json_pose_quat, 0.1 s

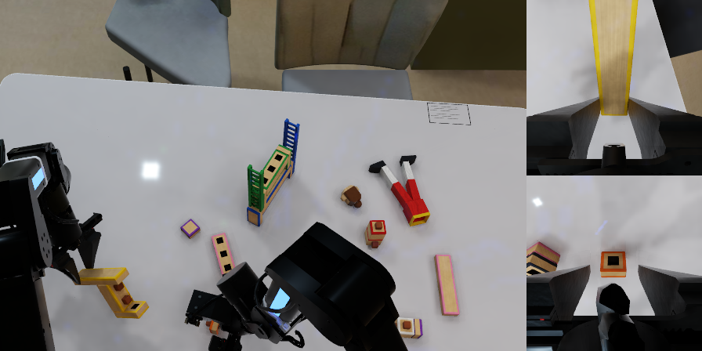R 249 55 34, 14 47 -87, -96 30 1, 58. L 337 314 102, -50 -16 -85, -80 47 38, 31. Camera 6 -11 1023, 50 -2 -86, -4 -100 1
{"right": {"position": [0.249, 0.055, 0.034], "rotation": [0.201, -0.574, 0.779, 0.152], "gripper": 0.058}, "left": {"position": [0.337, 0.314, 0.102], "rotation": [0.265, 0.511, -0.815, -0.070], "gripper": 0.031}}

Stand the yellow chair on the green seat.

{"right": {"position": [0.251, 0.057, 0.029], "rotation": [0.205, -0.571, 0.781, 0.150], "gripper": 0.059}, "left": {"rotation": [0.265, 0.512, -0.814, -0.070], "gripper": 0.000}}
